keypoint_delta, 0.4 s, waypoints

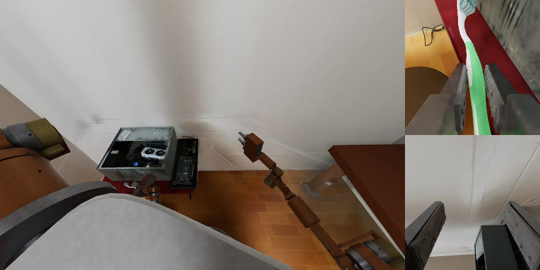R 210 642 552, -46 10 88, 8 99 -7, 44. L -436 830 316, -66 69 29, 40 0 92, 12. Base. Head 23 49. Camera 919, -3 75 67, 100 4 0

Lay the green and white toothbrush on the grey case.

R500500500500505500500496500 L502400507499499497502499505 B500500500 E500500
